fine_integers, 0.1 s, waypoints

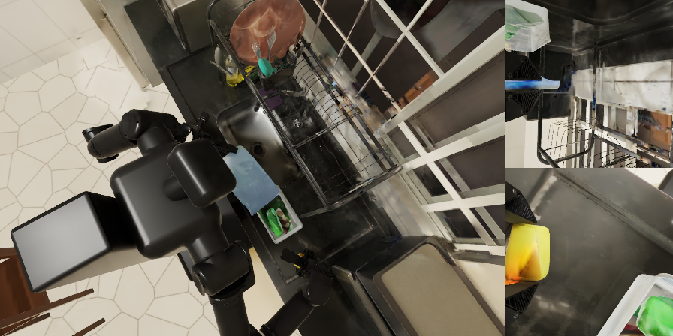R 251 -411 51, 0 1 -100, 81 58 0, 70. L 218 155 210, 67 -74 -3, 5 1 100, 10. Camera 118 -183 1310, 12 21 -97, 87 -49 0
25111,-41119,5133,-14310,-27886,-68,6986,21756,15519,21046,15028,6127,5318,1027

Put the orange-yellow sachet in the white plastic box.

25060,-41328,10402,-14252,-27966,-33,2924,21758,15504,21078,15053,6136,5413,0
